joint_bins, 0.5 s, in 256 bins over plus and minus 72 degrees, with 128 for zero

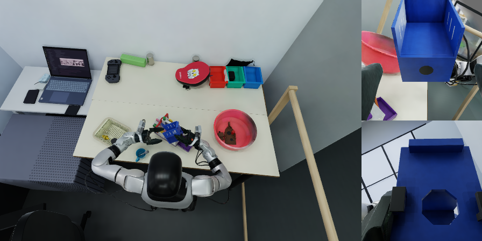R joints -19 -40 30 -10 84 2 49, 262 -16 229, 22 84 50, 90 2 -43, 60. L joints -38 76 -60 -10 -98 -6 -61, 249 62 207, 12 -98 19, -90 -2 43, 81. Camera -127 -45 1083, 47 1 -88, 6 -100 2

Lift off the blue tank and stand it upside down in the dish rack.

128 128 128 128 128 128 128 142 120 116 127 123 131 132 146 244
